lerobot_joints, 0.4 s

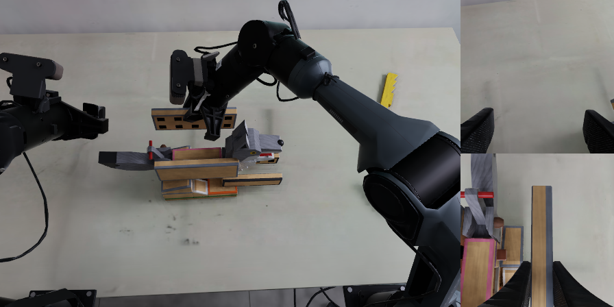R joints 35 118 -102 30 61 -69, 349 56 188, 4 55 -84, 100 5 7, 16. L joints -10 70 -47 -1 31 1, 324 243 234, 68 -12 -72, -18 -98 0, 74. Camera 4 0 717, 44 -3 -90, -2 -100 2
{"right_j1.pos": 34.6, "right_j2.pos": 118.3, "right_j3.pos": -102.1, "right_j4.pos": 30.1, "right_j5.pos": 61.2, "right_j6.pos": -69.4, "right_grip.pos": 16, "left_j1.pos": -9.8, "left_j2.pos": 69.8, "left_j3.pos": -47.3, "left_j4.pos": -0.7, "left_j5.pos": 30.7, "left_j6.pos": 0.7, "left_grip.pos": 74}

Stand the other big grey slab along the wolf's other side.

{"right_j1.pos": 35.3, "right_j2.pos": 119.2, "right_j3.pos": -99.5, "right_j4.pos": 30.0, "right_j5.pos": 60.9, "right_j6.pos": -69.3, "right_grip.pos": 0, "left_j1.pos": -9.8, "left_j2.pos": 69.7, "left_j3.pos": -47.3, "left_j4.pos": -0.7, "left_j5.pos": 30.7, "left_j6.pos": 0.8, "left_grip.pos": 75}
